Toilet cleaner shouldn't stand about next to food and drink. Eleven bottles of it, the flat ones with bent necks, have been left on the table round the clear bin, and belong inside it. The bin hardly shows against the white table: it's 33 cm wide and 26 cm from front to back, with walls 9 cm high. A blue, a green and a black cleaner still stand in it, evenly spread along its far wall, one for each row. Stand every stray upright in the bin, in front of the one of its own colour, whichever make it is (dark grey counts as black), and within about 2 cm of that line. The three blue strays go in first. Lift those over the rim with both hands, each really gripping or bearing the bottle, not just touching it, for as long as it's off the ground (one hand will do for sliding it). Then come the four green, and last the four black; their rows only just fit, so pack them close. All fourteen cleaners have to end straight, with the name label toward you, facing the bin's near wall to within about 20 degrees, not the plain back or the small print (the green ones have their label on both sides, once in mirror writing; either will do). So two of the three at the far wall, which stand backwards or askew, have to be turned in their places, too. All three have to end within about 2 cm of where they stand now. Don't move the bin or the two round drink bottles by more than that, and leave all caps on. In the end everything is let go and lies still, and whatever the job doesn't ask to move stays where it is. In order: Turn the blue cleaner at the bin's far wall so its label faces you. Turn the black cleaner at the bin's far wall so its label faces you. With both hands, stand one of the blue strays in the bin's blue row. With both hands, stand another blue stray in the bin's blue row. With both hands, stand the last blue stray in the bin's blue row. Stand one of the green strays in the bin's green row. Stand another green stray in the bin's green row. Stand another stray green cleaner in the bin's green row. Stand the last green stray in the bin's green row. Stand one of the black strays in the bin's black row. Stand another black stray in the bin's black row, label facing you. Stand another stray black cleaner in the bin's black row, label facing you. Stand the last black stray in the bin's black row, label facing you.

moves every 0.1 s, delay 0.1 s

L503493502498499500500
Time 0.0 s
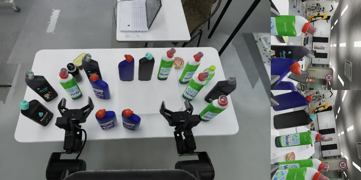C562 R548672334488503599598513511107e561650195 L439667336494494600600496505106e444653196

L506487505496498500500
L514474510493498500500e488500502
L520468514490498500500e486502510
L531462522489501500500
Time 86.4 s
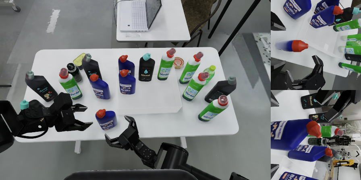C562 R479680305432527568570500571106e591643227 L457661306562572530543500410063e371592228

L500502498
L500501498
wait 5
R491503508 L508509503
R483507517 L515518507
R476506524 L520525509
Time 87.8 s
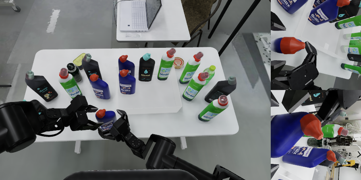C562 R469685315432528568570500571106e579647233 L467673310562572529542500409063e376603235

R495497504501500501460 L502504501499500501460
R499498501500500500460 L500499502500499500460
R499498501500500500460 L500499501500500500465
R499498501500500500460 L500500501500500500465
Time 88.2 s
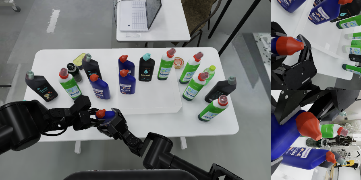C562 R467685316432527568570500571085e577648235 L468675310562573529543500410036e377605237

R500498501500500500460 L500500500500500500466
R500498501 L501500500
R500498501
R500492501 L500493500
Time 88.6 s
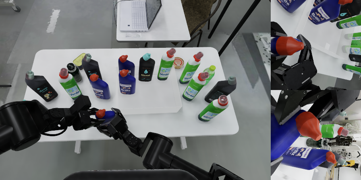C562 R467685316432528568570500571085e577647235 L468675310562573529543500410036e377605237

R500485501 L500486500
R500473502 L501474501
R500464503 L501466502
R500456504 L501458503
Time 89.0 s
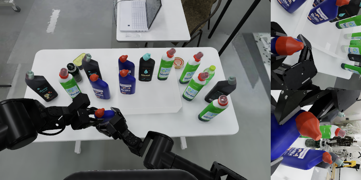C562 R467680315432529567570500571085e579647236 L467669309561574528543498410036e376603237

R500452504 L501454503
R501455504 L502457503
R501461504e501499502 L502462503
R500476503e499501499 L501478502
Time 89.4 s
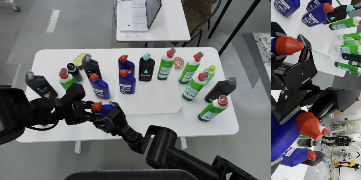C562 R467664316432529567570500571085e581645238 L467654310561574528543499410036e375598237

R500489502 L501490501e500502499
R500497500 L501498500e500504498
R500497501
R500497501
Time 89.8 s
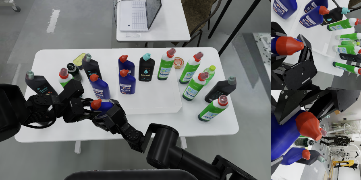C562 R467661316432528567570500571085e581645238 L467650310561574529543500410036e375597238

R500497501
R500497501
R500498500
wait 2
R505494504 L505495504
R510490508500501500490 L510491508
R518487516501503500490 L518488516501503499490
R523485522501504500490 L523486521501504499490
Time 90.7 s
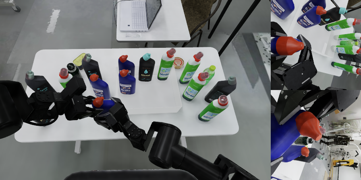C562 R470658319433528568571500570085e582644239 L470648312562573528542500409036e377599241

R520488518501503500490 L520489518500503500490
R520493521501505500490 L519493520500505500490
R523497525500508500490 L522498524500508500490
R523499525500508500490 L521500525500508500490
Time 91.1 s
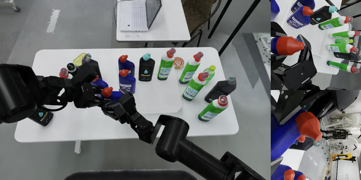C562 R478655327438527573576500565085e585643240 L478644321564573524535500406036e384602252

R520502523500507500490 L519502522499508500490
R517504521500507500490 L516505521499507500490
R514506518500507500490 L513506518500506501490
R511506516500506500490 L511506515500506501490
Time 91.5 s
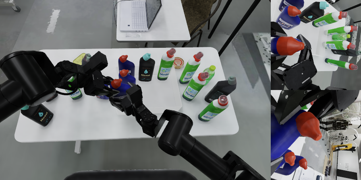C562 R486655336446527580583500556085e584643240 L486645330566573517524500403036e392603262

R513511520500508500490 L512511520500507500490
R516516525499509500490 L514517525499509500490
R512514518499507500490 L511515519499506500490
R507518517500505500490 L507519517500505501490
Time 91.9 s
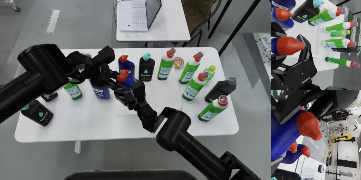C562 R492660345455527585588500547085e581644241 L490649339568573509514500401036e399604268

R505525519500506500490 L504526519500506500490
R503524515499504499490 L502525515499504501490
R498523510 L498524509
R496523509500501500490 L496524508499501500490
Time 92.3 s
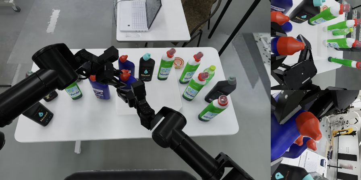C562 R494668351461527588591500541085e576645241 L492657345568573505507501400036e406606272

R495525505 L495525505
R495523503 L496523502
R497520502 L497521500
R498517500 L498518499
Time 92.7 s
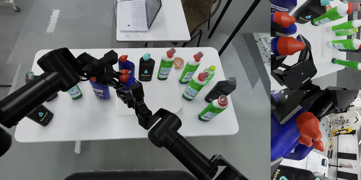C562 R492677354462527588592501540085e572646242 L490667348568573504506500400035e409609273

R499514500 L499515499
R499512500 L500513499e504509497
R499511500 L500512499e504509497
R499509499e502497506 L500509498
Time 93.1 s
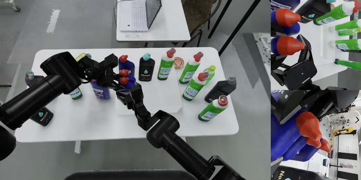C562 R492681354462527588592500540085e571647242 L490671348568573504506500400035e410611272

R499508499e503497507 L499508498
R500507501 L500508500
R500508501 L500509500
R499505500 L500507499
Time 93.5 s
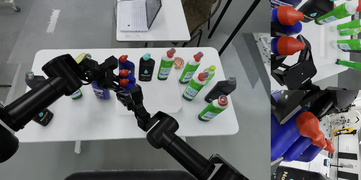C562 R492684354462527588592501539085e571646243 L490673348568573504506500400035e411613272

R499503500 L499504499
L500502499
L500502499
L500502499
L500502499
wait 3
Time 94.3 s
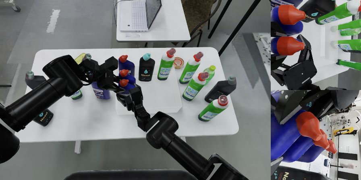C562 R492685354462527588592500540085e570646243 L490674348568573504506500400035e411613272

hold
R500500500500500500514 L500500499500500500514
R500500500500500500512 L500500499500500500512
R500500500500500500510 L500500499500500500510
R502503499 L498501501
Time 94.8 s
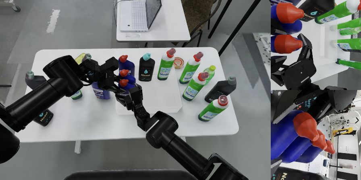C562 R491684354461526588592500540095e570646244 L491674347569573504506500400045e411613272

R502504498 L498501501
R501503499 L498501501
R501503499 L498500501
R501502499 L489491501
R501502499 L481481500
R506498488 L480477501
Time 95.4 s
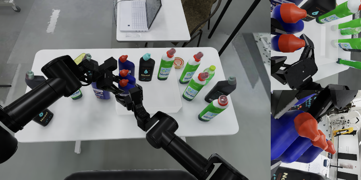C562 R492684354461527588592500540096e571646243 L488673347568573503506499400046e409612271

R510493476 L484478502
R511493474 L486481498501498499500
R510495477 L486481496501496498500
R506492484499498499500 L488485494501495497500
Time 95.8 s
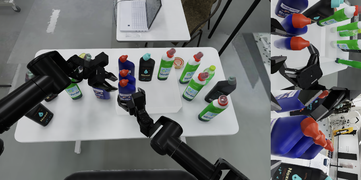C562 R495682346462527588592500540096e577646239 L481666346569573505508500400046e403609268

R502489489497496498500 L490489493500495497500
R499479495496492498500 L489490490500494496500
R497470499495489497500 L488488489501492495500
R496462504495486496500 L483490485501488494500
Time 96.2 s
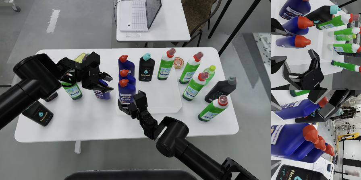C562 R495678341455535582588501548096e584644239 L477661343571569512517500401046e395608262

R494458505495485495500 L481492483502486492500
R494459508495485494500 L481501483502485492540
R492460509496484494500 L483508485502484492540
R490464512496485494467 L487515487502485492540
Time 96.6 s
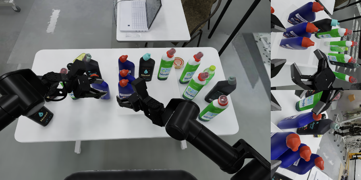C562 R491666340441547565575501567096e589635250 L470659337574560530538501407067e385609249

R488467514496485494467 L489520490503486493531
R485473516497486494475 L494520492502489495519
R484479516498486493492 L496518494501492496509
R486487514498489495500 L498513498501494496500e501512489
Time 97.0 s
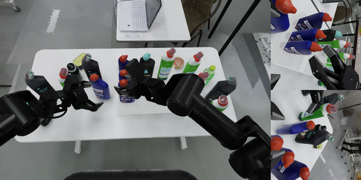C562 R486656343433557547558501581064e587626264 L466666334572552547554501416106e381611239

R489490513499493496500 L497514499501494497500
R490496510499494497500 L495518502503490496500
R488497509500493497500 L492523502504487494500
R484501512499490495500 L488525505504486493500
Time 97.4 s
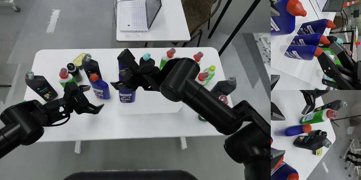C562 R482655347431562538548501587063e581618273 L465671335568546557564501423107e382616235

R479503513498488494500 L486524509505485493500
R485499510499493496500 L491514506503491496500
R487502507500493497500 L492509506502494497500
R487508505500492497500 L488502513505493497500
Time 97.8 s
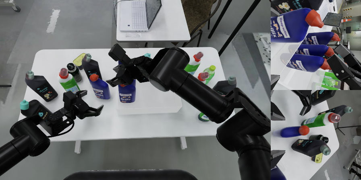C562 R476656351431568527537500593063e574612280 L460679337561537570576500435107e385622231

R487510504499493496500 L488504512504493497500
R488506503499494497500 L491504509503494497500
R493502503500497498500 L495501506502496498500
R495502502501498499500 L496500505
